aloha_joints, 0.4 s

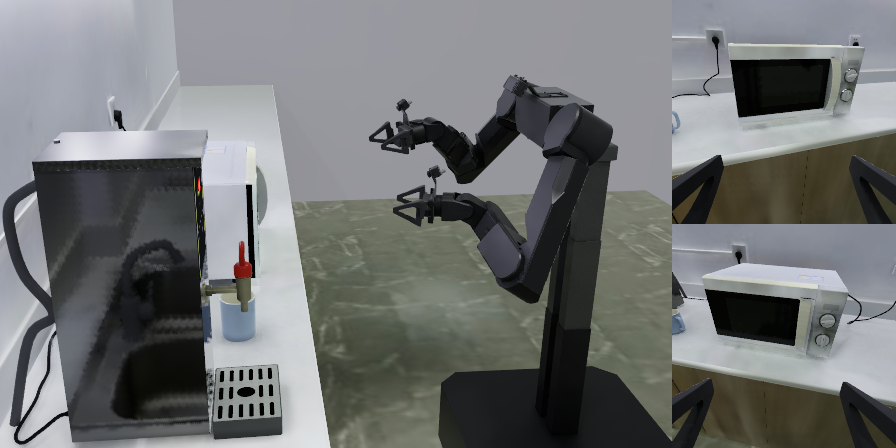R joints -20 43 26 -137 -31 -37 50, 532 -215 288, 96 21 -17, 22 -98 0, 99. L joints 30 -28 -78 123 10 67 -29, 513 58 190, 97 -25 -1, -25 -97 1, 99. Torso joints 80. Base. Camera 829 1881 808, -8 -94 -34, -100 8 0
[0.529, -0.482, -1.356, 2.155, 0.177, 1.175, -0.498, 0.99, -0.354, 0.754, 0.457, -2.383, -0.550, -0.643, 0.870, 0.99, 0.080, 0.000, 0.000, 0.000]

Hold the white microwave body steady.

[0.529, -0.482, -1.356, 2.155, 0.177, 1.175, -0.498, 0.99, -0.354, 0.754, 0.457, -2.382, -0.550, -0.643, 0.870, 0.99, 0.080, 0.017, -0.009, 0.001]
